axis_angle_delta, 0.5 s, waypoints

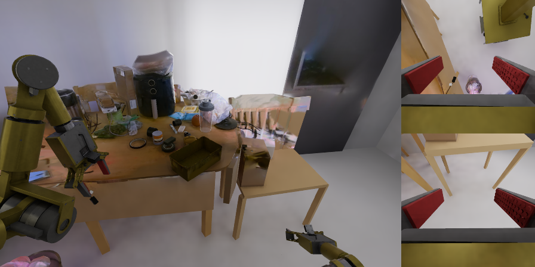R 553 -434 -235, 72 -4 -69, -2 -100 4, 83. L 475 320 139, -3 -17 -99, -98 18 0, 83. Base. Head 0 32. Camera 53 0 587, 85 0 -52, 0 -100 0

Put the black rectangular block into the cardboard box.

right position: 0.0 0.0 0.0; rotation: -0.25 0.97 0.08 0.1
left position: 0.0 0.0 0.0
base: 2.3 0.9 -2.4
